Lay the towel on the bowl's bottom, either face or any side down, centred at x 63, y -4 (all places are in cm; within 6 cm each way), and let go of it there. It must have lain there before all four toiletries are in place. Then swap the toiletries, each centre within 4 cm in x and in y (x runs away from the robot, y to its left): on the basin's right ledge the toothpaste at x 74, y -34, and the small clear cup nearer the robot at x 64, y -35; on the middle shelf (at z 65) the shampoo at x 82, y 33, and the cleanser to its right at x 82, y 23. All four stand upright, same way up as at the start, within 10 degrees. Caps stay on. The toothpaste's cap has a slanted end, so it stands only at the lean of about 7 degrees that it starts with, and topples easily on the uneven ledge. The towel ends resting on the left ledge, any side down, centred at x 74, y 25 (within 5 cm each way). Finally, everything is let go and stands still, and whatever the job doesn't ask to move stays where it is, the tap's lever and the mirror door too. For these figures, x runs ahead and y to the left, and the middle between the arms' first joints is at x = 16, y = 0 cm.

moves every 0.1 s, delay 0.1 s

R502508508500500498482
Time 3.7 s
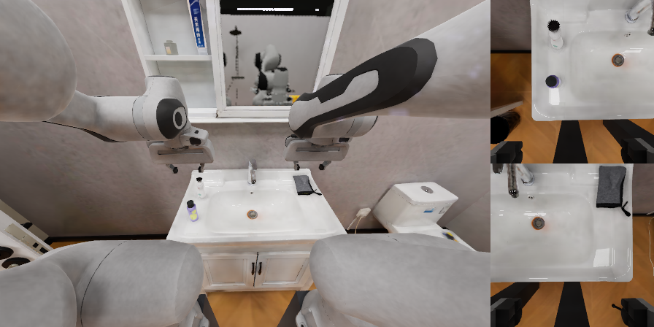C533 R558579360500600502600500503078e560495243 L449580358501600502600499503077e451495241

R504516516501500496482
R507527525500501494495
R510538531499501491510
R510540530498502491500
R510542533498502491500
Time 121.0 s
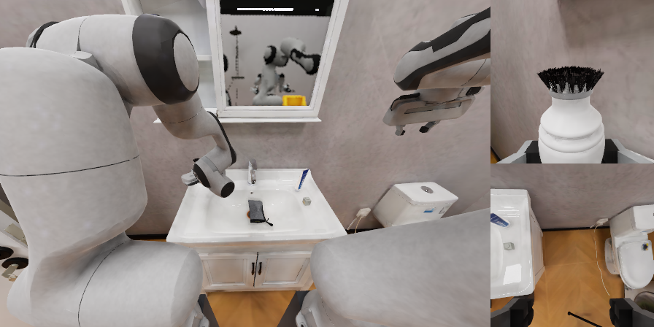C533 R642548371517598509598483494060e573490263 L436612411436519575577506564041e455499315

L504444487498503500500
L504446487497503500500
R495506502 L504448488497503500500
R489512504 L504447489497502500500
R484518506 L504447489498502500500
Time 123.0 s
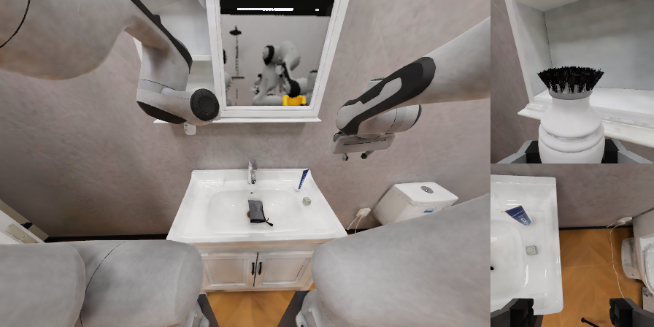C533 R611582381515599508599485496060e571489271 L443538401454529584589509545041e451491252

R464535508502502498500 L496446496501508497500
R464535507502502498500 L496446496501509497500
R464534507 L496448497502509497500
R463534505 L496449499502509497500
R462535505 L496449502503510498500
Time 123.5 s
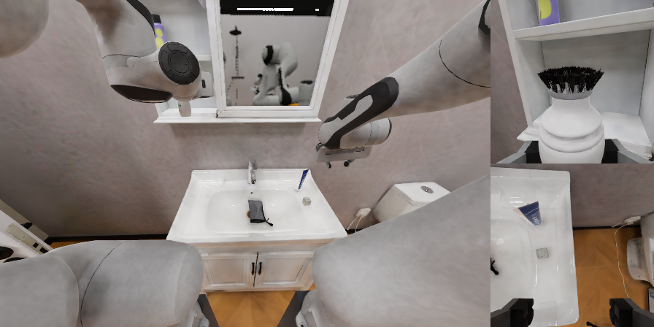C533 R600594384516598508599484495060e569488278 L443519398465529589593506535041e449494244

R463533504 L497453504502510498500
R462533502 L498453508503510498500
R461533501 L498453511503510498500
R462531501 L498456512503510498500
R461531499502501498500 L497455515503511498500
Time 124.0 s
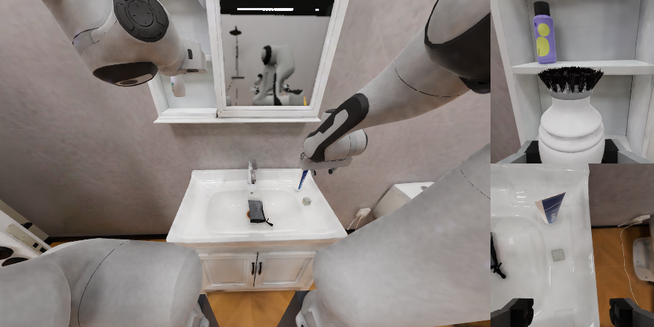C533 R587605386516598508599484495060e566489287 L442502399476527593597503524041e444495242

R460532499502501498500 L496455518503511498500
R461530498503501498500 L496458520502511498500
R460530496503501499500 L496457525503511499500
R459531495503501499500 L497457528503511499500
R461529494 L498459530503511499500
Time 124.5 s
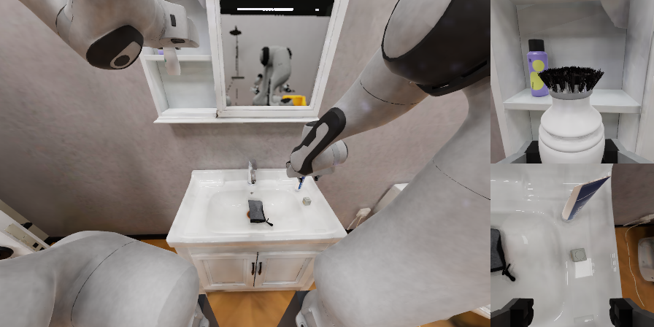C533 R574616387518598508598482495060e563490295 L440486401489523597599501511041e433495245

R459529493 L498459534503511499500
R458529492 L498460538503511500500
R459527492503501499500 L499463539503509500500
R458527491503501499500 L500467543503508501500
R456527490 L502471546502506501500
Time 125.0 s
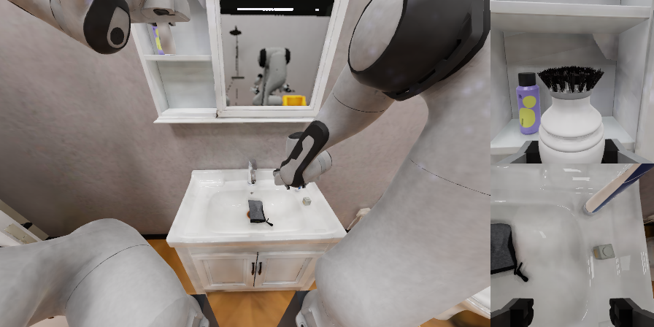C533 R561626385520598508598481495060e558492303 L438471407504518598600499496041e421497253

R458525490 L503475546502505502500
R457525489502501500500 L505482549501503502500
R457526490 L507487550
R458524491503501499500 L508491548
R457525492503501500500 L509493548
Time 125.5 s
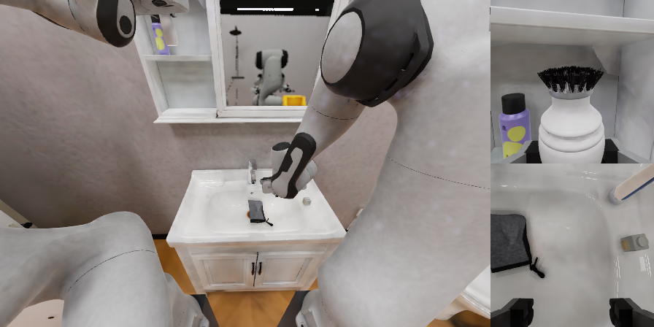C533 R547635381521597508598479494060e552495310 L437466419511516598599498489041e416496266

R456526492503501500500 L509494548501498502500
R458525493 L509494546501498503500
R457526493 L509495543502498503500
R456527492502500500500 L509496540502498503500
R457526492 L509496535502498503500
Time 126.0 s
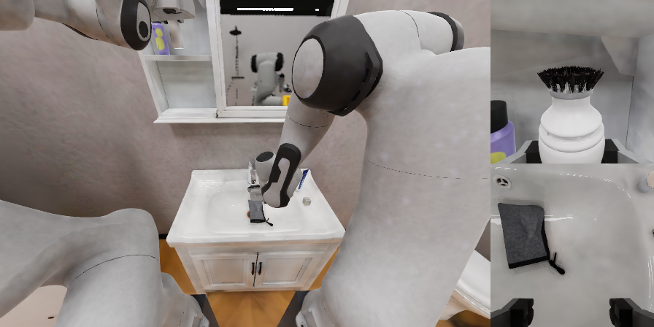C533 R533644378523597509597478494060e543500316 L438467431512517598599497488041e419494277

R456527494503500499500 L508497527502498503500
R455528495503501499500 L508498519502498503500
R457527497503501499500 L507498514502498503500
R458528502504500498500 L506500511501497503500
R459529507504500496500 L506503510501498503500
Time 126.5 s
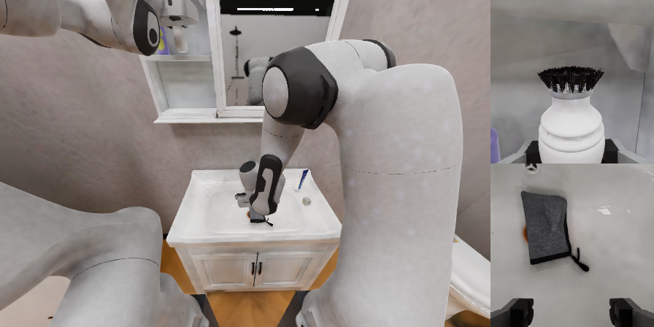C533 R518653376525596511597475494060e532507321 L438469437512517598599497488041e421494283

R465525508504500496500 L507503509501498503500
R467526514504500493500 L508507509501498503500
R469525518504499493500 L508509508501498502500
R476519516504500494500 L507509508501498502500
R478518517504500495500 L506507508501498502500
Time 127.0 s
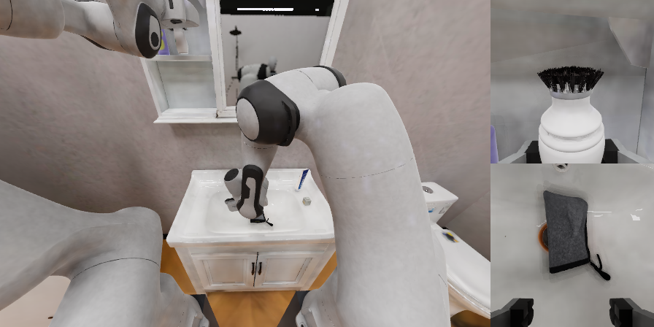C533 R507661381533593514595468495060e521515325 L439471438512516598599498488041e422494283

R481516516504500495500 L505504508501497502500
R483514515503500495500 L504502508500497502500
R483512513503501495500 L504502508500497502500
R486508508503501497500 L505502508500497502500
R487507506503502498500 L505502508500497502500
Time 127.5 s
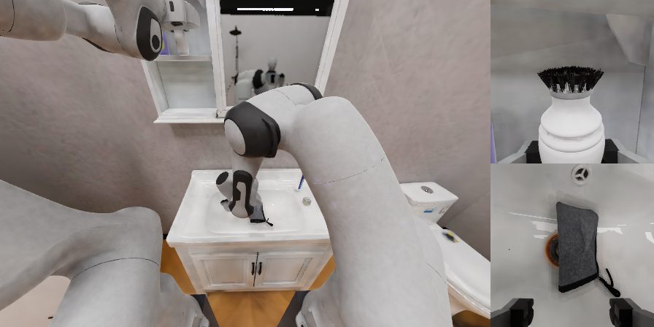C533 R503667387540590517592460496060e515523327 L439471438513516598599498488041e422494283

R489505505503502499500 L505502508500497502500
R491505505503502499500 L505502508500497502500
R491504505503502498500 L505502508500497502500
R491505505502501498500 L505502507500497502500
R490505506503501498500 L504502507500498502500
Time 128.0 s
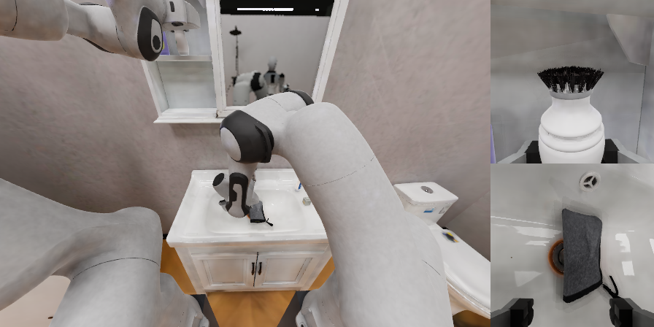C533 R501669390543588518590457496060e513526328 L439471438512515598599498488041e423493284

R491504504 L503502506
R492502501 L502502504
R494501499 L502502503
R495500498 L502502503
R496499498502502501500 L502502503
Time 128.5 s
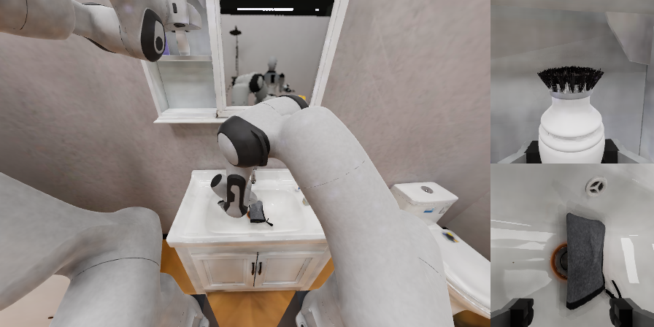C533 R499670392545587519589455497060e511528328 L440471439511515598599500489041e425493284

R496499498502502501500 L502502503
R496499498502502501500 L502502503
R496499498502502501500 L502502503
R496499498502502501500 L502502503
R496499498 L502502502
R497499498 L502502502
R498499499 L502502501
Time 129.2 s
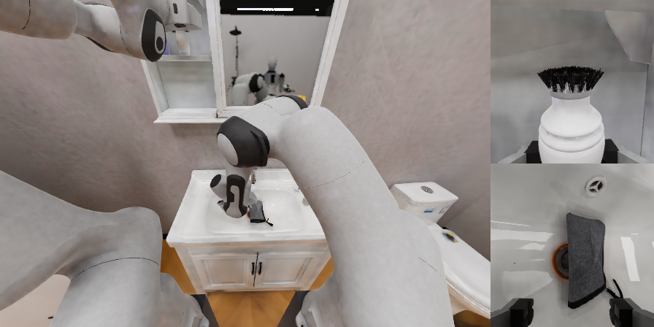C533 R499670391544587520589456495060e511528328 L440471439510515598599500490041e426493285

L502502501
L502502501
L502502500
L502502500
L502502500
L501502500
L501502500
L502502500
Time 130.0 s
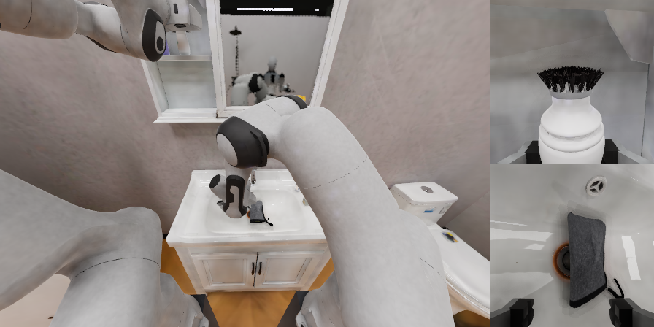C533 R498670391544587520589456494060e511528328 L440471440510515598600500490041e426493285

L502502500
L502502500
L502502500
L502502500
L502502500
L502502500
R506506505500500499494 L502502500499500500515
R510513510500499497494 L502502500499500500515
R516523516500498495489 L502502500499500500512
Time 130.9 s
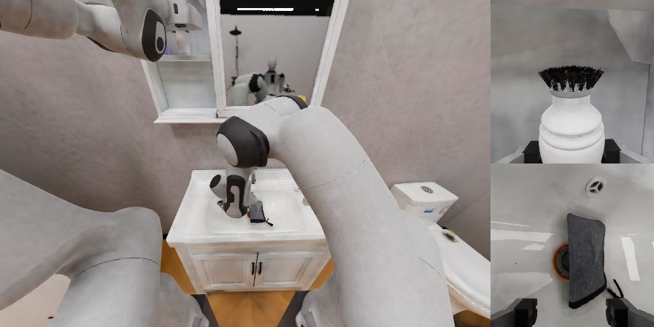C533 R499670391545587520589455494052e511529328 L440472440510515598600500490050e426493285

R521532521500497493491
R521536521500497493494 L499498498
R519536519500497494508 L498497498
R516534516500497496500 L497496488
R514531514500497497500 L496494478
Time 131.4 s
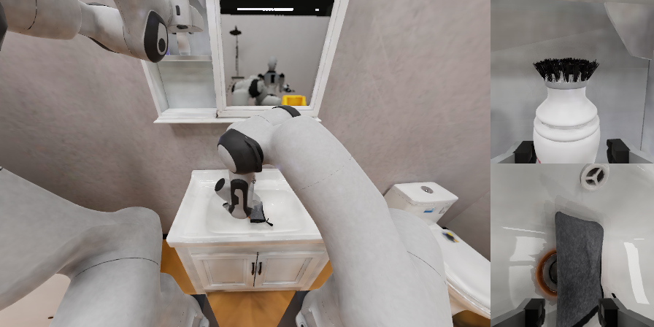C533 R506678396550584521587450495041e510536332 L441473440509516598600500491055e427492285

R512526512 L494492465
R510523511 L494491455
R509519510 L493490447
R507517509 L494489441500503501500
R505513508 L493489435500503500500
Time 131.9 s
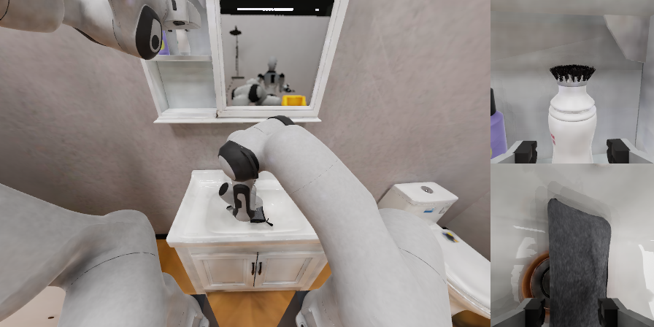C533 R510686399551583521586448496041e509543335 L439471433506517598600500494055e427492278

R502510506 L493489431499503500500
R501507505 L495490439
R500506505 L495491437499502502500
R500505505 L495492437498501502500
R500505505 L496493440498500502500
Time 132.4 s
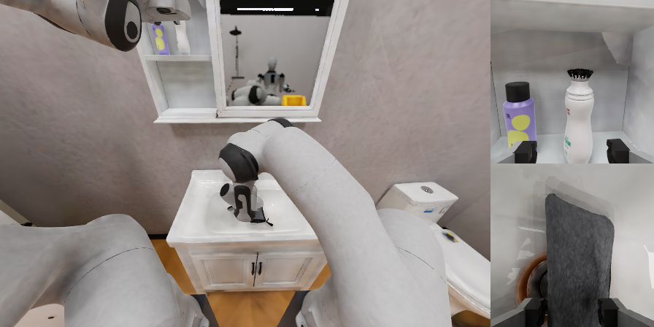C533 R511687399551583521586449496041e509545336 L435470418506520598600498495055e422494263

R501505504 L496492442498500502500
R501505504 L497493445
R501505503 L498493450500501503500
R500504503 L498494454500501503500
R500504503 L499494459500500503500
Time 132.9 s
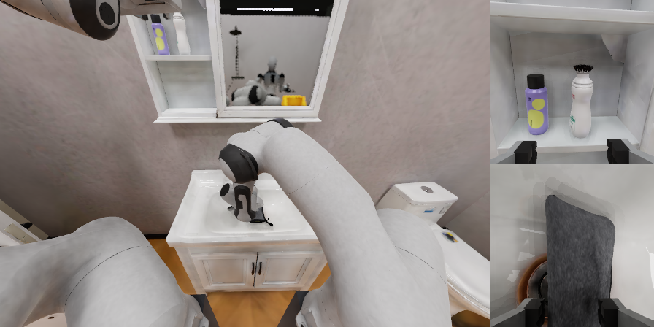C533 R511688400551583521586449496041e509545336 L433469406504525597600497496055e419498252

R500503503 L500494465501501504500
R500502502 L500493468502501504500
R500502502 L501493469502501504500
R500502502 L500493469502500504500
R500502502 L500493468502500504500
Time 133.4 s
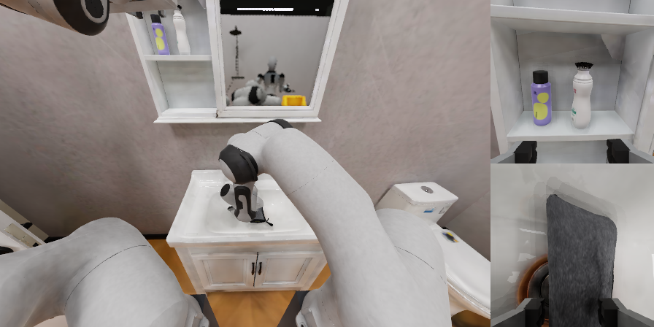C533 R511688400551584521586449496041e509546336 L432469401504527596600496497055e417500248

R500502502 L499492467502500504500
R500501502 L500493469502500504500
L500493472502501504500
L501493474502501504500
L502493476502501504500
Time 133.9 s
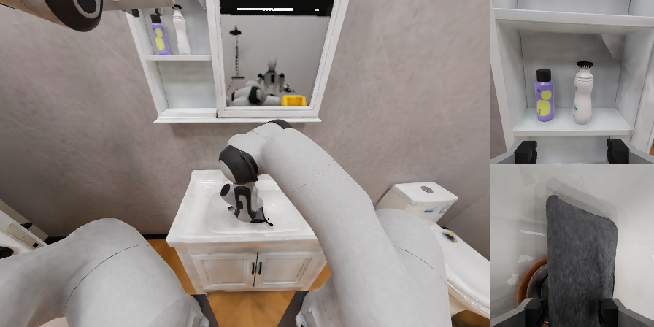C533 R511689400551584522586449496041e509546336 L432469398503528596600496498055e417501245

L502493477503501504500
L502493478503501504500
L502493478503501504500
L502493478503501504500
L502493478503501504500
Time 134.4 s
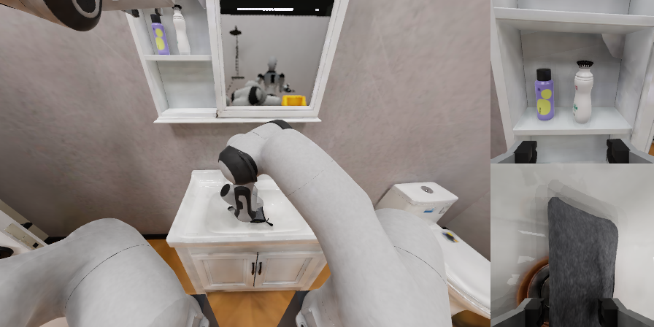C533 R511688400551583522586449497041e508546336 L432469398503528596600496498055e417501245

L502493478503501504500
L500493479503501503500
L498495483
L497497489
L498499495
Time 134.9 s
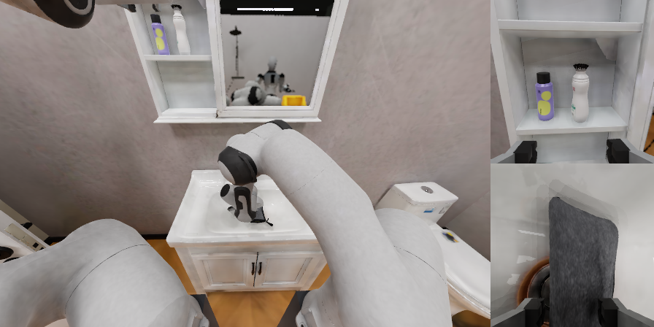C533 R511689400551583522586448498041e508546336 L433467393503526596600499497055e417503241

L499499498
hold
L499498500
L499497500
L499497500
L499497500
L499497500
L499497500
L499497500
L499497500
L498497500
L498498500
R500501499500501500460 L499498500
R500501499500501500460 L499498500
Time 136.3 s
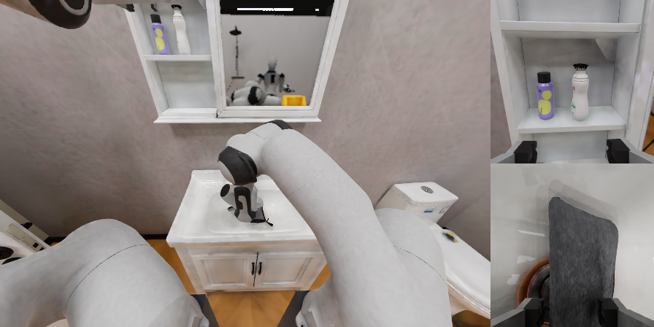C533 R511688401551583522586448497035e508546336 L433468392503526597600499497055e416504240

R500501499500500500473 L499498501
R500501499500500500475 L499498501
R500501499500500500475 L499498501
R500501499500500500475 L499498501
R501493498 L499498501
R503485497 L499498501
R505476497 L499498501
R507468496
R507461493
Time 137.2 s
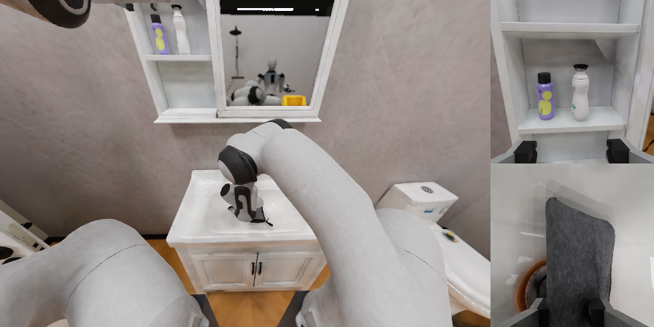C533 R512687400551583522586448497024e508545336 L432467392503526597600500497055e416504240

R507457489499500500478
R504451478499500500480
R501448467499500500481
R500451465499500499482
R500455465500499499483
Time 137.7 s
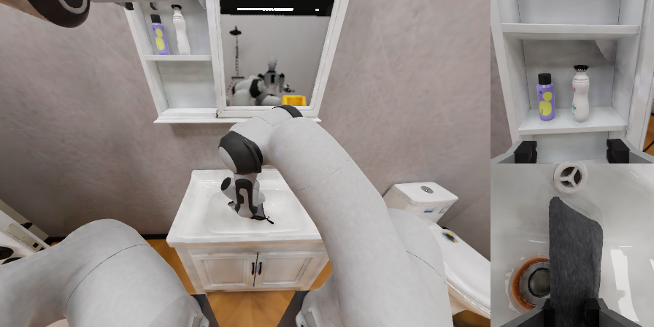C533 R512676398550584522586450497018e510535332 L432467392503526597600500497055e416504240

R502467474
R505477482
R507485489
R507489493
R506491494
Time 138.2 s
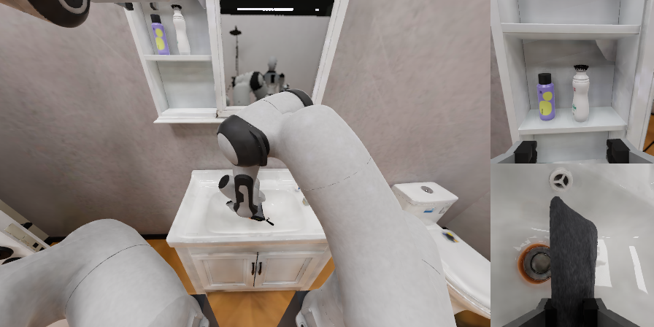C533 R511668392549584522587450498016e511526327 L432467392503526597600500497055e416504240

R504491495
R503491495
R503491496
R502491496
R502491496
R502491496
R503491496
R503491496
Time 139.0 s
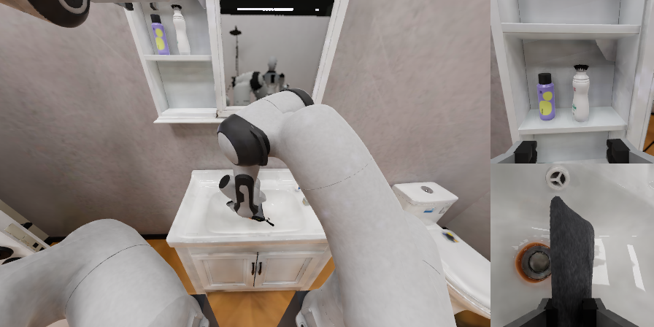C533 R512668391549584521587450498015e512526327 L432467392503526597600500497055e416504240

R502492496
R501494497
R501495497
R501496498
R501497498
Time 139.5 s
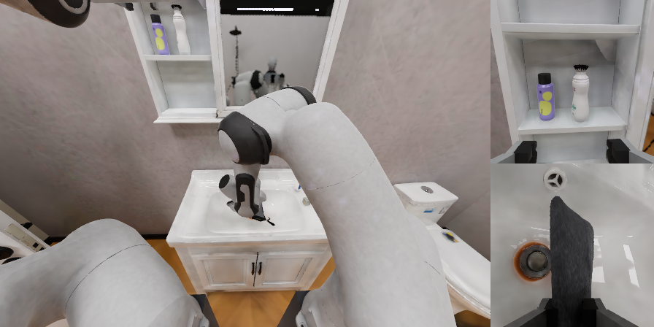C533 R512667391550584522586449498015e512525326 L432467392503526597600500497055e416504241

R501497499
R501497499
R501497499
R501497499
R501497499
R500498499
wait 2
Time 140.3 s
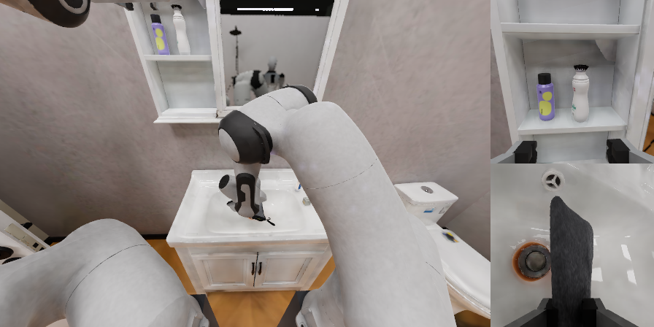C533 R513666391550584522586449497015e512524326 L432467392503526597600500497055e416504241

hold
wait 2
R493494497498496500490
R486489495496492500490
R476480491494486500490
R468472488491481501490
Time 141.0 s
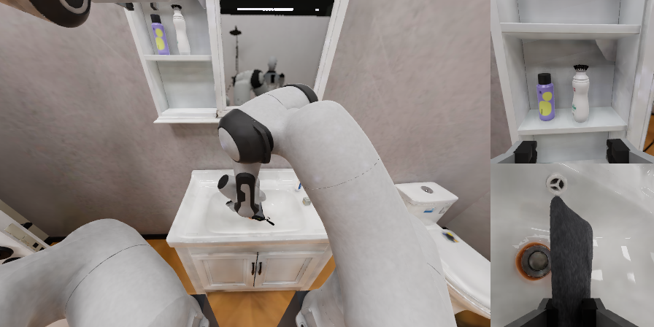C533 R511665390550584524586449500015e513523325 L432467392503526597600500497055e416504241

R464467486490478501490
R463465485489477501490
R465466485489476501490
R466467485489476501490
R469471487489476501490
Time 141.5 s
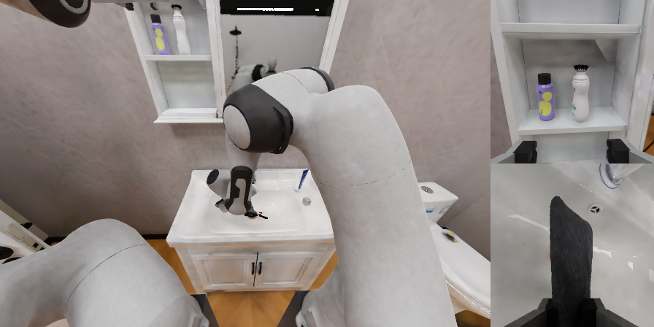C533 R497654385542586527583451527015e516515319 L432467392503526597600500497055e416504241

R471473490489476501490
R474477494489476501490
R476480497489477501490
R480485500490477501490
R482488502490477501490
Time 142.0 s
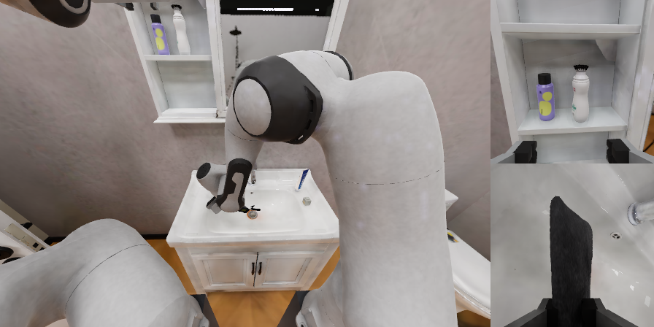C533 R485644382534589531570455555015e521509315 L432467392503526597600500497055e416504241

R483492505490476501490
R483494507491476501490
R483495509491476502490
R482496511492476502490
R481496512492475502490
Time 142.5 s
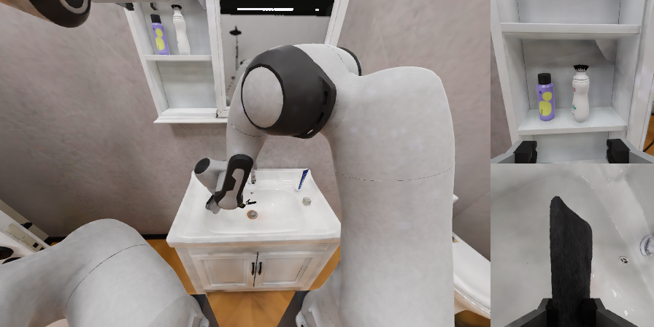C533 R480641382526591531551459576015e524507315 L432467392503526597600500497055e416504241

R481495513492475502490
R481495513492475503490
R481495513492475503490
R482496512492476503490
R481496512492476503490
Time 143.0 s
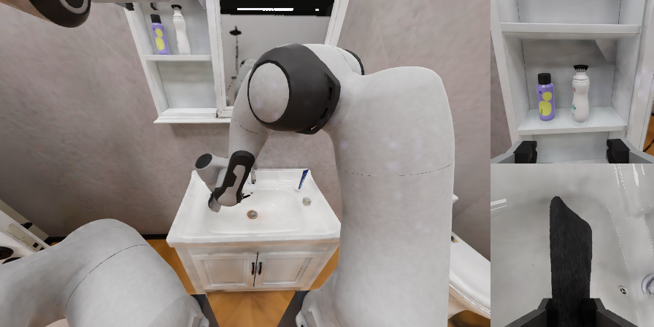C533 R475638384517593531524465591014e526507318 L432467392503526597600500497055e416504241

R481496512492477503490
R480496512492476503490
R479497513492476503490
R479498513491476503490
R479499514491477503490
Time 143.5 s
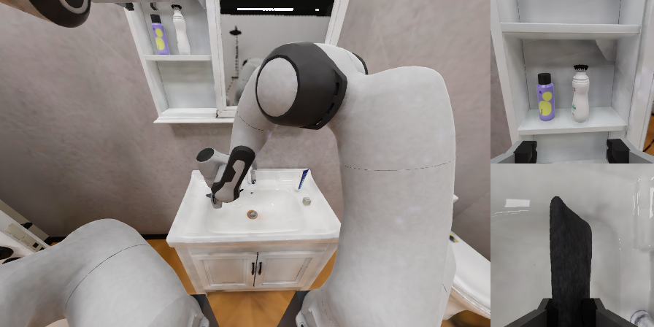C533 R470636386509595529496472596014e529507320 L432467392503526597600500497055e416504241

R478500514491477503490
R478501515491477503490
R478502515491477503490
R477502516492476504490
R477503517492476504490
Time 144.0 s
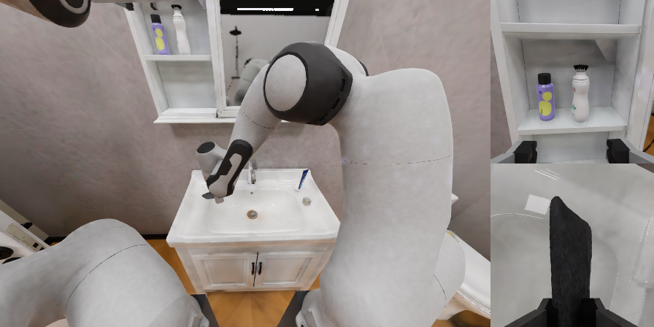C533 R465633388501597523467479592014e533508324 L432467392503526597600500497055e416504241

R476504519494477506490
R476505521495477507490
R475507524497477510490
R474508526498478512490
R474510528500479514490
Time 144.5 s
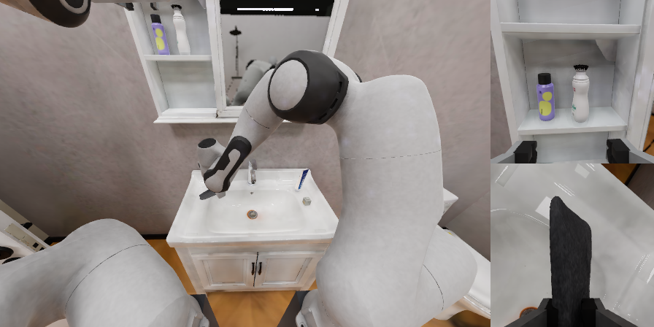C533 R459632392492598519442480579014e535512329 L432467392503526597600500497055e416504241

R474511529501479516490
R475511530502480516490
R475511530503480517490
R476510532504480517490
R476509532505480517490
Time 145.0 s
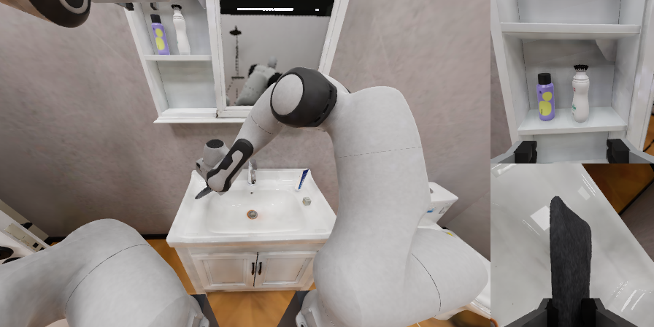C533 R452635398474595518427469561014e539519337 L432467392503526597600500497055e416504241

R477509533505480517490
R477508534506480518490
R477508535506480518490
R478508537506480519490
R479510538506482518490
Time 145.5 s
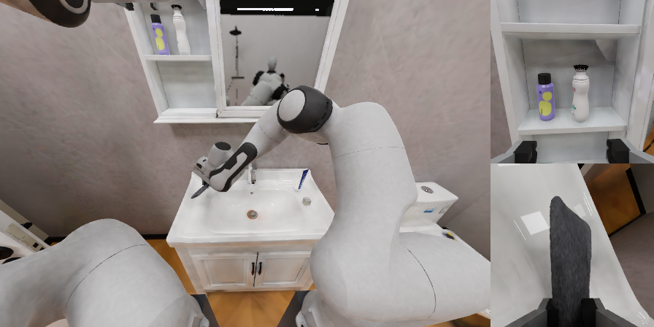C533 R445637403456589514419455538014e545530347 L432467392503526597600500497055e416504241

R480512538506483518490
R484518536505488515490
R487521532503493512490
R491522529502496509490
R493518525502498507490
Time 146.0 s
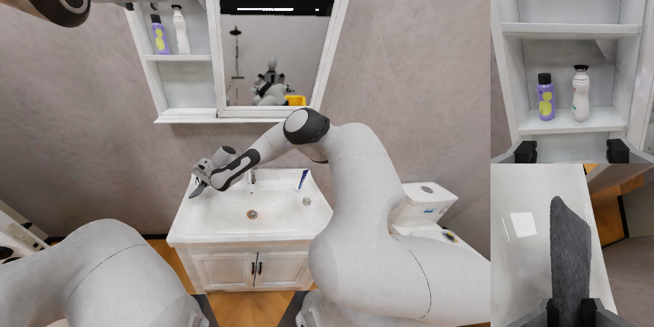C533 R440643410443582508421443521014e552547355 L432467392503526597600500497055e416504241

R496513523502499505490
R498510521502500505490
R498509520502500504490
R498506519502500504490
R498507518501501504490
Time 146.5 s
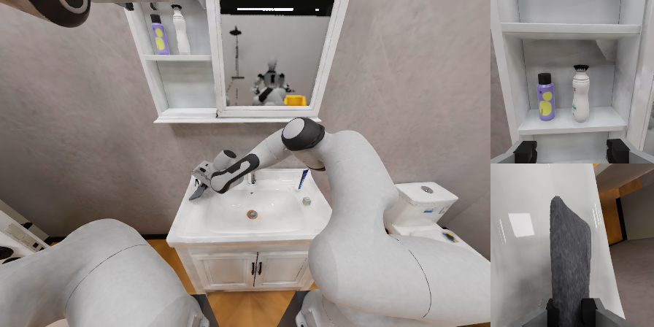C533 R439648411441580507422441519014e552553357 L432467392503526597600500497055e416504241

R498509518501501503490
R499509518501501503490
R499509517502501503490
R499508517502501503490
R499508517502501503490
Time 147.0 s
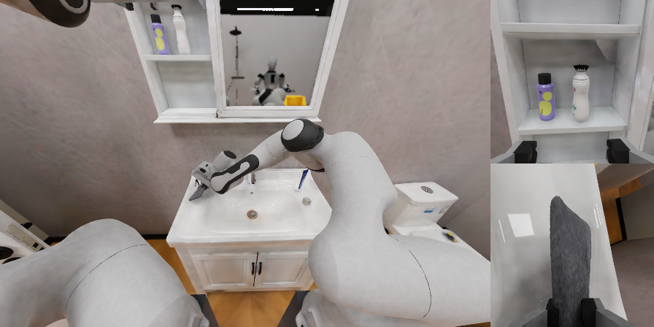C533 R439649412441580507422441519014e552555357 L432467392503526597600500497055e416504241

R499508517502501503490
R499508517502501503490
R499508517502501503490
R499507516501501503490
R499507514501501503490
R499507513501501503490
R499506512501501503490
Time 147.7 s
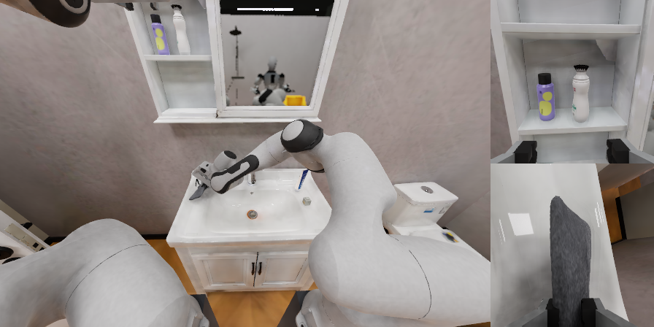C533 R439649413440580508422440519014e551555357 L432467392503526597600500497055e416504241

R498506512501501503490
R501510512501500501527
R503514511500500499527
R505517511500500496525
R507518511500500495500
R507515512500501494500
R507513512500501494500
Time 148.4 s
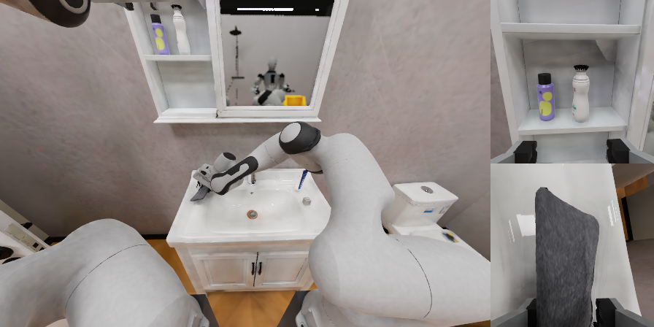C533 R440654412444583506419444519038e550557357 L432467392503526597600500497055e416504241

R508511512500501494500
R509511511500502493500
R513507510500502494522
R516503509500503495522
R519494507500503497511
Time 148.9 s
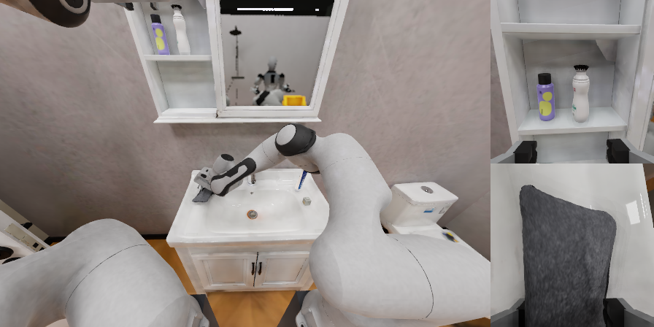C533 R442660412451587504415451518056e548557357 L432467392503526597600500497055e416504241

R522485505500503498500
R524471499500503499500
R526459494
R526450488
R525446484
